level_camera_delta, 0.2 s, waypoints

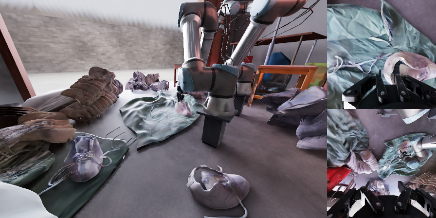R 408 -166 1257, -37 88 29, -67 -3 -74, 87. L 159 373 1097, -4 100 -2, 25 -1 -97, 36. Camera 449, 0 38 93, 100 1 0

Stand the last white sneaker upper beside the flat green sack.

L500504500500500500501
